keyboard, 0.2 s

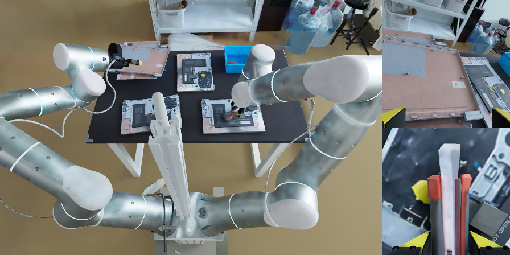R 214 937 655, -15 99 -7, 52 2 -85, 36. L -314 773 848, 50 64 58, 87 -37 -33, 85. Camera 970, -2 86 51, 100 2 0

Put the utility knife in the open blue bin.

R> d1 r20 s1 x36
